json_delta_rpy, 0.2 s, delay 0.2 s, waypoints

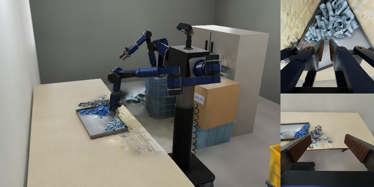R 319 -513 343, 78 -2 -62, -1 -100 1, 75. L 561 103 105, 7 -25 -97, 66 74 -14, 13. Camera 945 1672 843, -33 -88 -34, -94 35 0

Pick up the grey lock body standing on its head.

{"right": {"position": {"x": 0.5, "y": 1.7, "z": 2.0}, "rotation": {"roll": 0.1, "pitch": 0.0, "yaw": -0.1}}, "left": {"position": {"x": -24.4, "y": 2.6, "z": 4.1}, "rotation": {"roll": -6.6, "pitch": 8.5, "yaw": 4.6}, "grip": 0.00}}
